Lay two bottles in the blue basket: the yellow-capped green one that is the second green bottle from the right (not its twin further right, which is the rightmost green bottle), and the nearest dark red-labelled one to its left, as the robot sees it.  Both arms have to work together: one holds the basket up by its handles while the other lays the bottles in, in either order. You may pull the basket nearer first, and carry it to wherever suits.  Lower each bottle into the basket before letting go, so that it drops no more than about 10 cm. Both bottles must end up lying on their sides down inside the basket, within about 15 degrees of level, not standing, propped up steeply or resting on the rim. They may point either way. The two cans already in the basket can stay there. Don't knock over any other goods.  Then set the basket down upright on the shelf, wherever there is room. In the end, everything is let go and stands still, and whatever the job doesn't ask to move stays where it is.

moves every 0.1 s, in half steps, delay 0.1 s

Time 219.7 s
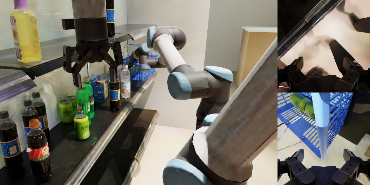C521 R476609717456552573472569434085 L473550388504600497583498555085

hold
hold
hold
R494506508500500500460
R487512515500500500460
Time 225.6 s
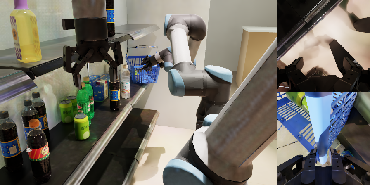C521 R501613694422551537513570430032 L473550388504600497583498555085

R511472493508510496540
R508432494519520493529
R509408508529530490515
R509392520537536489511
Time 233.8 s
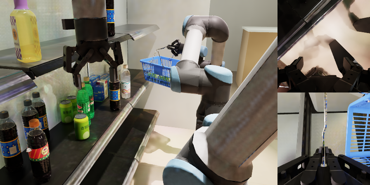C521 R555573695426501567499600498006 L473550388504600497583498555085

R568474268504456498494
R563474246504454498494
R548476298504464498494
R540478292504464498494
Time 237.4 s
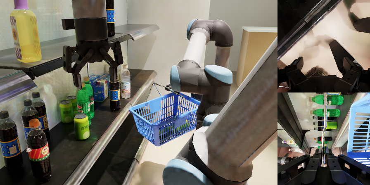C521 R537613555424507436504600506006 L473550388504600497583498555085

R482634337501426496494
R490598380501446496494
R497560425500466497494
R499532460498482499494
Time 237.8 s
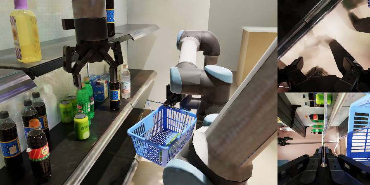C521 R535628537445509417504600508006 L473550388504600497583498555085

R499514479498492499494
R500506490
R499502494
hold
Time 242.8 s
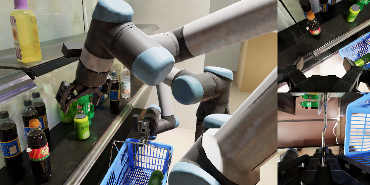C521 R501643469476511404503599510006 L457569395459585533570506571085

L475538508513492513500
L475538508513494513500
L474540510513494513500
L474542510511494512500
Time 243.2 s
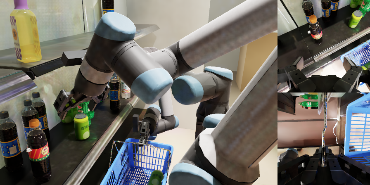C521 R501643469476511404503599510006 L455573396454581536568506573085

L474542510511494512500
L474542510511494512500
L474542510511494512500
L478536508511494509500
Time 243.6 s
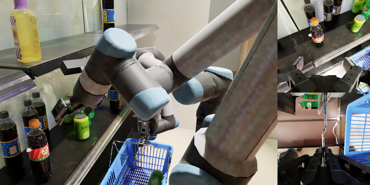C521 R501643469476511404503599510006 L451578398449576539566506575085

L476536506511494509500
L476536506511496509500
L475538508509496510500
L475538508509496510500
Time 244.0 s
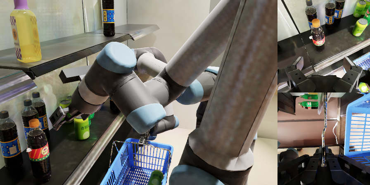C521 R501643470476511404503599510006 L448582399445573541564505576085

L474540510509494510500
L474540510511494512500
L474542510511494512500
L475540508509494510500
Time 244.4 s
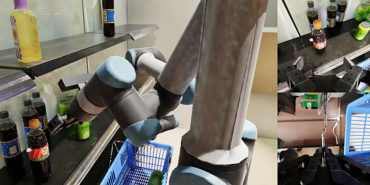C521 R501643470476511404503599510006 L445587401440567544562505578085

L475540508509494510500
L475540508509494510500
L474540510511494509500
L474540510512496510500
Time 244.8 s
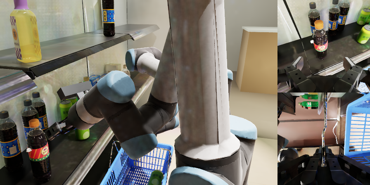C521 R501643470476511404503599510006 L441592402436563545560504580085

L473540511512496510500
L473540511511496512500
L471540510511494512500
L474538510509494510500
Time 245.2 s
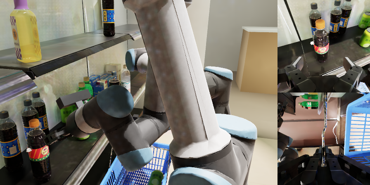C521 R501643470476511404503599510006 L438596404433558547559503581085

L474536510509494510500
L477534509509496510500
L480530509508496509500
L481528507509496508500
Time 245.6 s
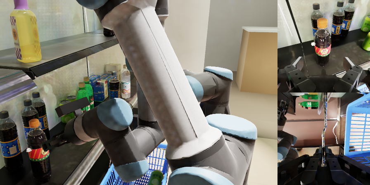C521 R501643470476511404503599510006 L435600404429553547557502582085

L482526509508496506500
L484524507506498505500
L486520507506498505500
L486518507505498504500
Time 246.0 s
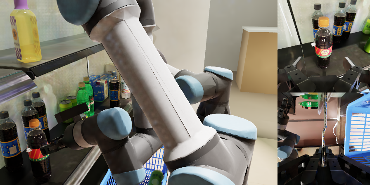C521 R501643470476511404503599510006 L433603405427549548556501583085

L488516505505498504500
L489516504505498504500
L490514502
L492514504503498505500
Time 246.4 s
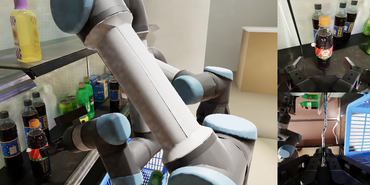C521 R501643470476511404503599510006 L432605406426547548555501583085

L493512502
L493512502
L493510502
L495510503502498501500
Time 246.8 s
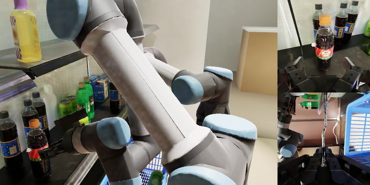C521 R501643470476511404503599510006 L431606406425545548555501584085

L495508503
L495508503503498503500
L495508503
L495508503
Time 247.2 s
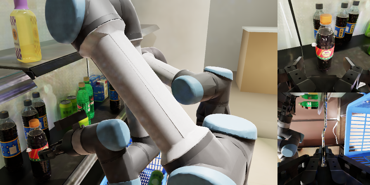C521 R501643470476511404503599510006 L430607406424544548554501584085

L495508503
L497508503
L497508503502500501500
L496508502
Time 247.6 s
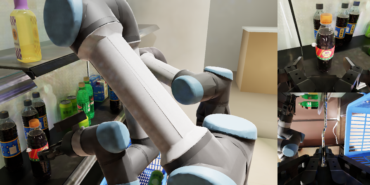C521 R501643470476511404503599510006 L429608407424544548554501584085

L496508502
L496506502
L499506502
L500504500
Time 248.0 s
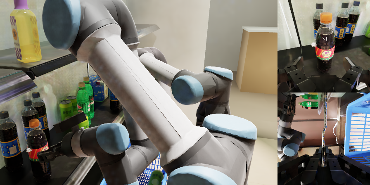C521 R501643470476511404503599510006 L429608407424543549554500584085

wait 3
L489506507
L481510513
L473514520
L468518523
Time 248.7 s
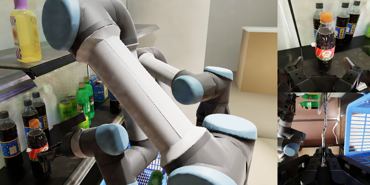C521 R501643470476511404503599510006 L428609408424543549554500584085

L465520526
L465518526
L465518526
L464518527
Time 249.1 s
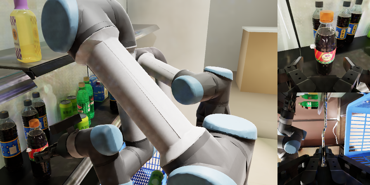C521 R501643470476511404503599510006 L424611410424543548554500584085

L464520527
L463520529
L463520529
L466520529
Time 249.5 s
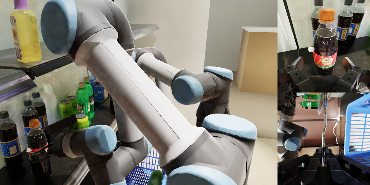C521 R501643470476511404503599510006 L420613413424543548554500584085

L466520529
L466520529
L466520529
L463520529
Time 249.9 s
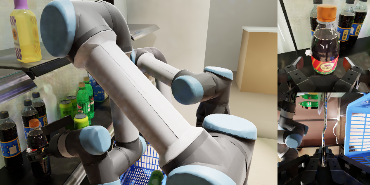C521 R501643470476511404503599510006 L415615417424543548554500584085

L463520529
L464518527
L475514521500500500460
L483510514500500500460
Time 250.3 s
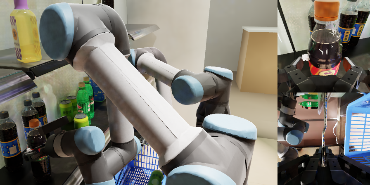C521 R501643470476511404503599510006 L411617420424543548554500584085

L492508509500500500460
L496504505
L499504504500500500460
L500502503500500500460
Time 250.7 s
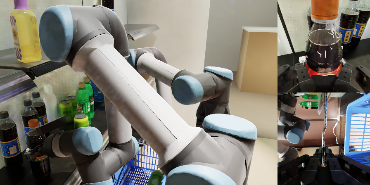C521 R501643469476511404503599510006 L410618421423542548554500584059

L500502503500500500460
L500502503500500500460
hold
L500502503
L500502503
L500502503
L522476489
L543450476
L552452481498502496490
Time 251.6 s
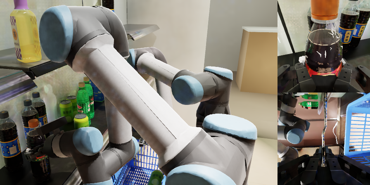C521 R501643469476511404503599510006 L410618420423542548553500585058

L555456491497502495490
L553470502496502492490
L549482512495502491490
L548488517493502489490
